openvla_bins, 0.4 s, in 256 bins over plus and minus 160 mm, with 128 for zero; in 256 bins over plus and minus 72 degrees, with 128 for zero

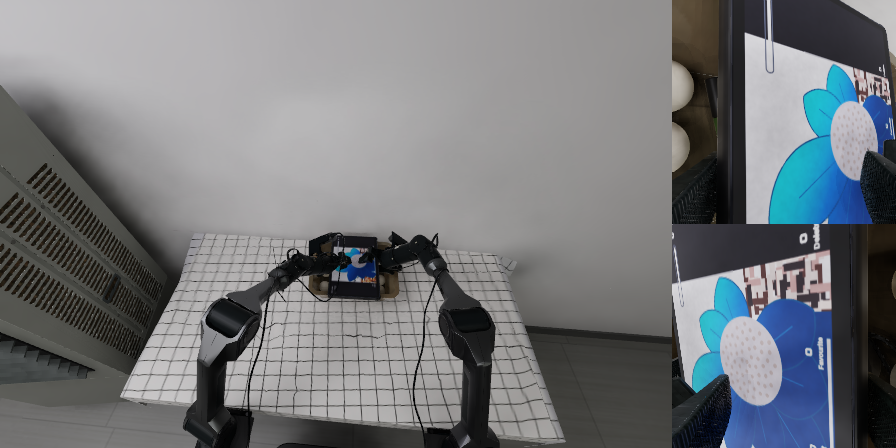R 119 140 972, -61 33 73, 77 48 43, 70. L 11 138 968, 56 9 82, 79 -34 -50, 75. Camera 936, 1 -65 -76

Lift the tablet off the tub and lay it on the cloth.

111 129 125 127 125 128 180 142 133 123 127 131 130 192
